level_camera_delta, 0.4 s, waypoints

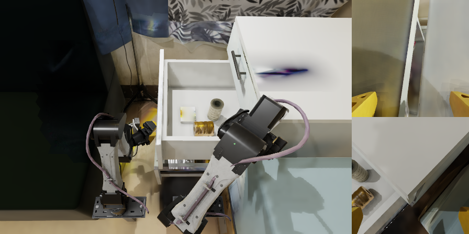R 256 521 293, 51 70 50, 70 -1 -71, 93. L -84 899 508, 75 25 61, 21 -97 13, 71. Camera 1164, 2 84 55, 100 -2 0

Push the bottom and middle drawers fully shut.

R500500500500500500501 L545497480498513496499
